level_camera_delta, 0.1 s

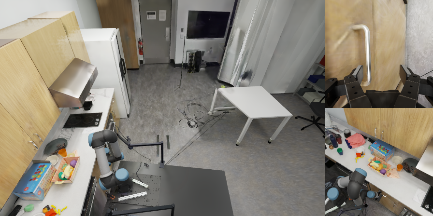R -741 1736 1029, -41 91 10, 91 41 7, 60. Camera 1821, 0 65 76, 100 0 0

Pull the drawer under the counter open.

R509508503501500498500
